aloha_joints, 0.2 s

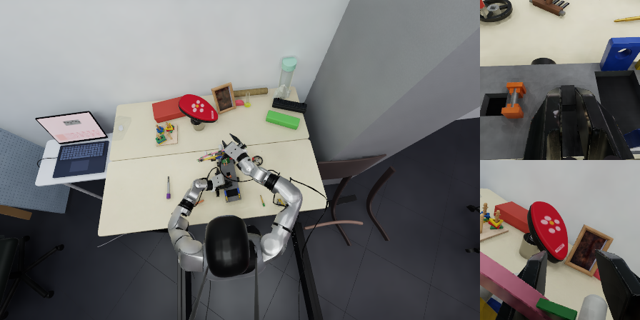R joints -88 -51 72 5 71 11 -20, 443 -12 262, 87 49 -6, 47 -78 40, 39. L joints -48 35 -41 18 -24 12 -57, 305 1 39, 11 -86 -49, -99 -12 0, 10. Camera 45 -41 994, 38 -2 -93, -9 -100 -2
[-0.837, 0.612, -0.710, 0.322, -0.421, 0.212, -0.986, 0.12, -1.540, -0.891, 1.259, 0.083, 1.247, 0.194, -0.356, 0.48]

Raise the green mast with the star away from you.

[-0.833, 0.649, -0.690, 0.353, -0.428, 0.187, -1.012, 0.00, -1.546, -0.875, 1.254, 0.065, 1.261, 0.207, -0.382, 0.46]
